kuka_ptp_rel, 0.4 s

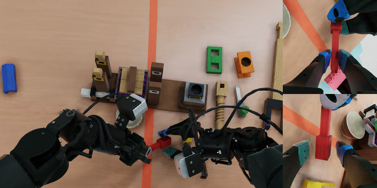R joints 16 30 -56 53 -43 8 46, 199 -45 37, 11 84 -53, 78 26 57, 35. L joints -12 -30 52 85 -63 -5 51, 175 2 66, -5 -62 -78, -49 -66 56, 9. Camera 44 4 914, 29 1 -96, 3 -100 0

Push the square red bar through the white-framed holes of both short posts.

R: PTP_REL {A1 0.30, A2 -0.32, A3 -0.16, A4 -0.54, A5 -0.03, A6 0.08, A7 0.08}
R: GRIP(25.0)
L: GRIP(0.0)
